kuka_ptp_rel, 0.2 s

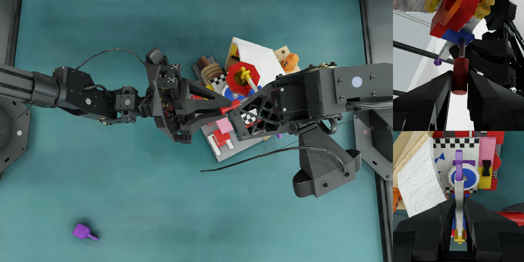R joints 8 -2 0 -12 90 -109, -5 -113 252, 19 4 -98, -42 91 -5, 7. L joints 3 12 39 4 -64 -118, 1 -43 237, -3 -98 22, 47 18 87, 13. Camera -158 14 784, 21 -3 -98, 0 -100 3

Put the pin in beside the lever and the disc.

R: GRIP(0.0)
L: PTP_REL {A1 0.16, A2 0.10, A3 -0.60, A4 0.19, A5 1.19, A6 -0.07}
L: GRIP(0.0)
